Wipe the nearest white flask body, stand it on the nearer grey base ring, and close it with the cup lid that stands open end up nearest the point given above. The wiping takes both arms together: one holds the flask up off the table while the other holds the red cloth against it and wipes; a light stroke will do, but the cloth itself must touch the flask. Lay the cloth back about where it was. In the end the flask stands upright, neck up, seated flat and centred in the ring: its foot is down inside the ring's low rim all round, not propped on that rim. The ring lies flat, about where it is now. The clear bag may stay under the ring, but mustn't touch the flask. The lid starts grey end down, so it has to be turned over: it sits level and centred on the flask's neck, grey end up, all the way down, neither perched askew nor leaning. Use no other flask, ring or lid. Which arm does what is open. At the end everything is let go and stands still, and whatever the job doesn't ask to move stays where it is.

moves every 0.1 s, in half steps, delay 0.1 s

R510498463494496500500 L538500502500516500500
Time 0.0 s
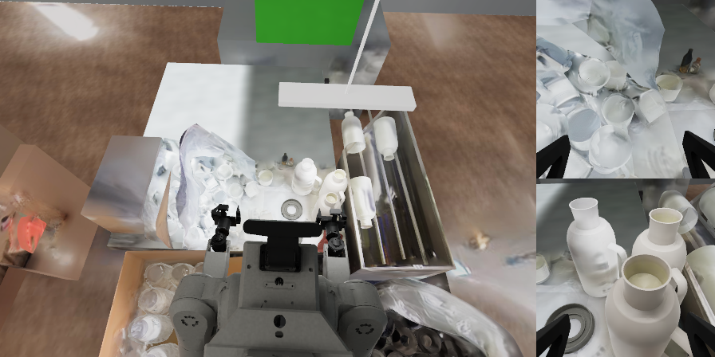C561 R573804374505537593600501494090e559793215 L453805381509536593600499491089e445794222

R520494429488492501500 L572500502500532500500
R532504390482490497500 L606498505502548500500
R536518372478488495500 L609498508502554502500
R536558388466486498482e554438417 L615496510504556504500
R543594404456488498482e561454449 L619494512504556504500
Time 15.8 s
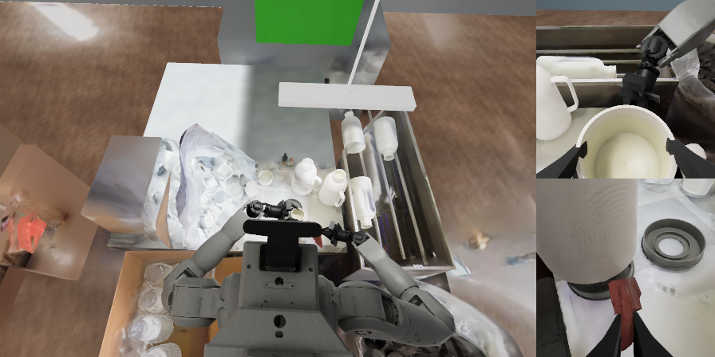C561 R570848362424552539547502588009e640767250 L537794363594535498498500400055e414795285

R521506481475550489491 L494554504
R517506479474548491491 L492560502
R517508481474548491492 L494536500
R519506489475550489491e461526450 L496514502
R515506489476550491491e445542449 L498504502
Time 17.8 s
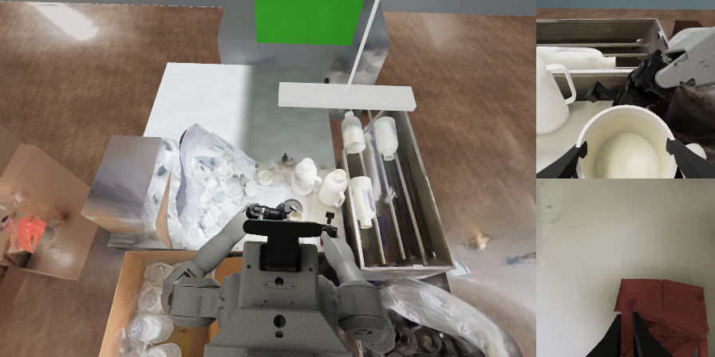C561 R579871370510590542597500477009e599795245 L536803363594535498498499400055e413795283

R516498503
R510498501
R504500500
hold
hold
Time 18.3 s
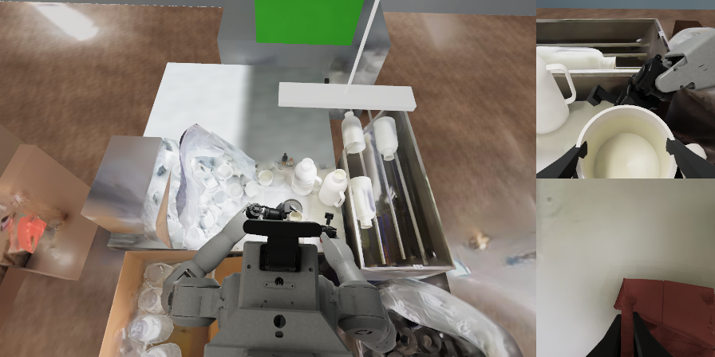C561 R579872370509590542597501477009e600795246 L536803363594535498498499400055e413795284

hold
hold
R500500500500500500534
R500500500500500500534
R500500500500500500526
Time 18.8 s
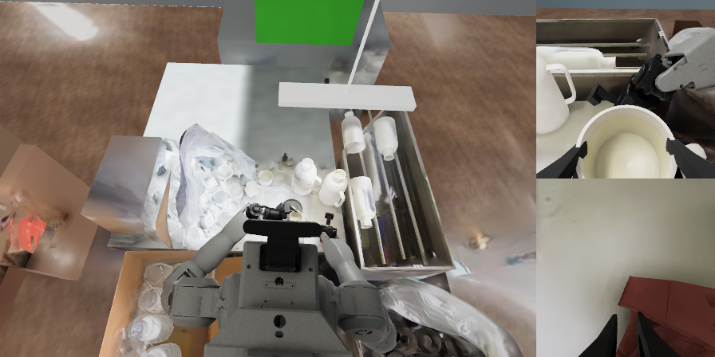C561 R579872370509590542597501477026e600795246 L536803363594535498498499400055e413795284

R500500500500500500506
hold
hold
hold
R499464488
R499426478
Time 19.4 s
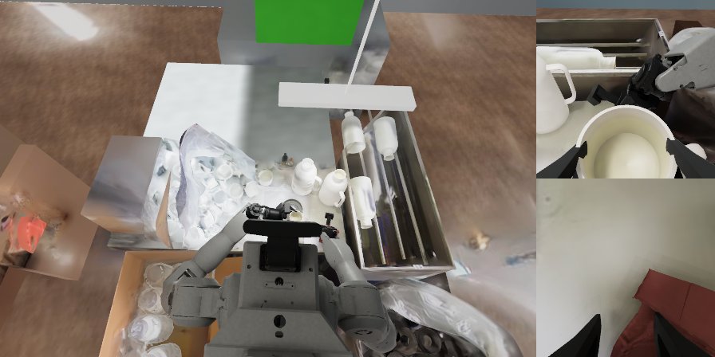C561 R580871370510591541597500477041e601794245 L536803363594535498498499400055e413795284

R493428472508480504500
R486456467514460507500
R498476464518446507500e658406488
R508482464522438505500e668388501
R498480464527424511500e661382512
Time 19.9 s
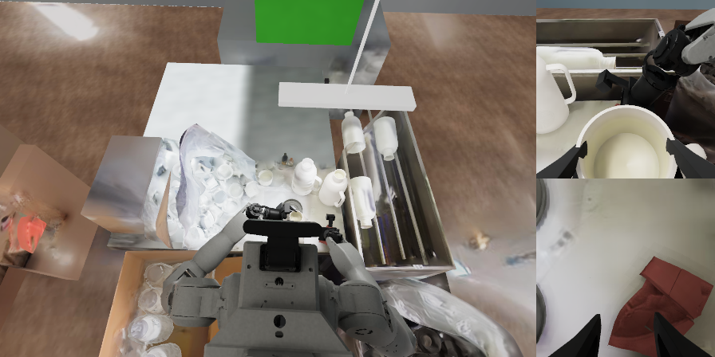C561 R578860364497588548600506495041e614786239 L536803363594535498498499400055e413795284

R496478462529420511500e655376518
R500482464524430509500e627392518
R498482456526424509500e617390524
R496484452529418511500e603396527
R497484450531414510500e588408530
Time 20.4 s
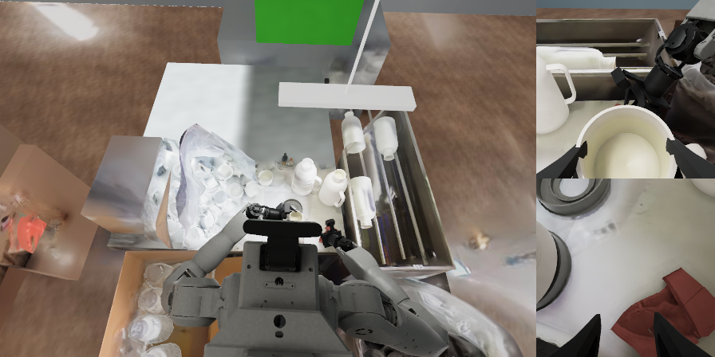C561 R574856360470577555593511536041e635770242 L536803363594535498498499400055e413795284

R501488450528416509500e568424533
R510492457526424507500e546446532
R511488479524440507500
R505488490520454507500
R495488490518458507500
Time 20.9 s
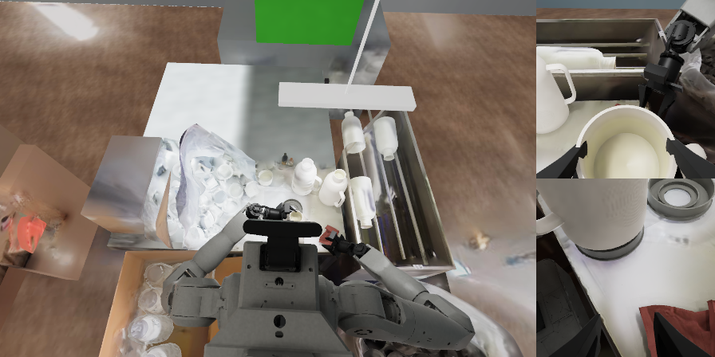C561 R574854349432562538552504585041e648756247 L536803363594535498498499400055e413795283

R497498490510476503500
R500500502504494500500
R502502504
hold
hold
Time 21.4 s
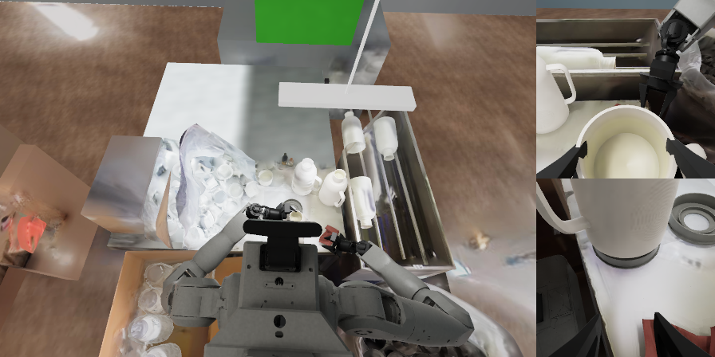C561 R572852348424557532538500592041e648756250 L536803363594535498498499400055e413795283

L496512504
L490526507
L492536506
L496540500
L500526496
L502510496
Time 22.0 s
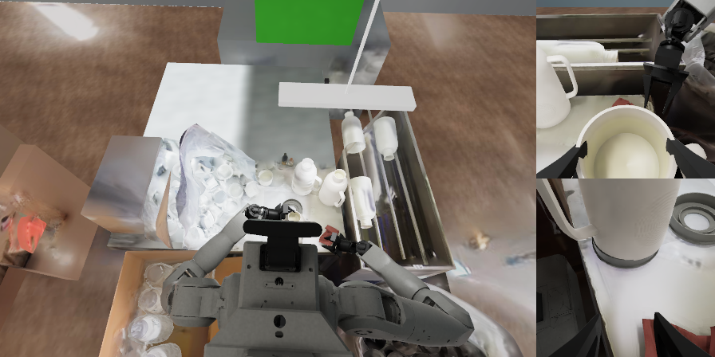C561 R572852348425558531538500592041e648756250 L535809365594535498498500400055e413795283

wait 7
L500506500
L500512498
L500516498
L500518498
L500518498
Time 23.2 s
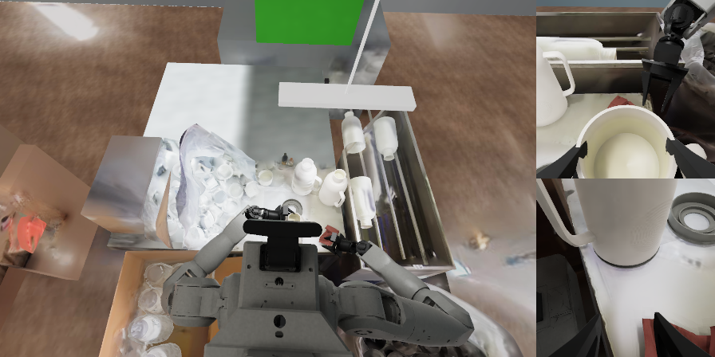C561 R572852348425558531538500592041e648756250 L535812364594535498498499400055e414796282

L502518498
L500516500
L498516498
L496516498
L496514500
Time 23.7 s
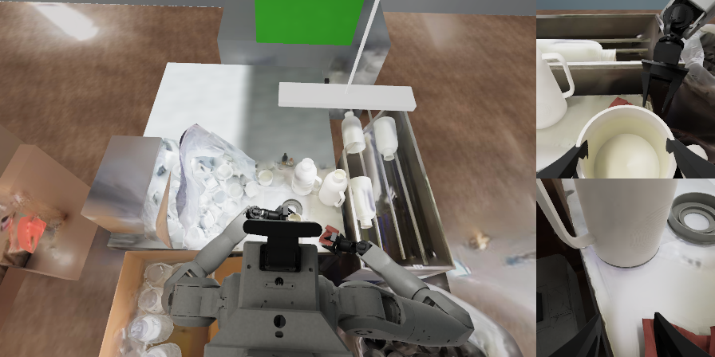C561 R572852348425558531538500592041e648756250 L535812364594533498498500400055e414796282

L496514498
L496514498
L496512498
L496510500
L498508500
L498504500
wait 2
L500502502500500502530
L500502502500500502530
L500502500500500500526
L500500500500500500507
hold
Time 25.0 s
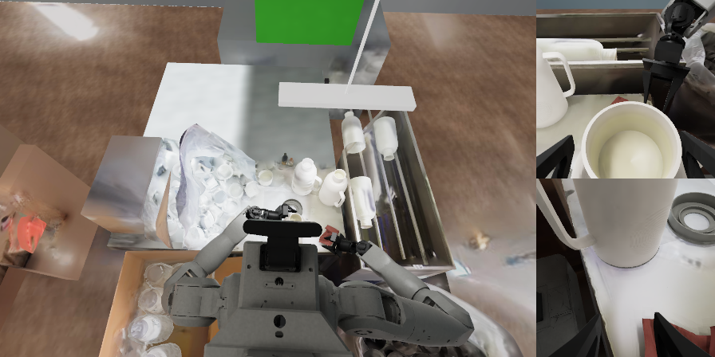C561 R572852348425558531538500592041e648756249 L535813364594534498498500400083e414796282

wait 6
R484498463502506506500 L470492500
R472494431505510512500 L440484501
R472500427501506512500 L448490501
R464506418499506512500 L432490501
R469496447505508510500 L458490496
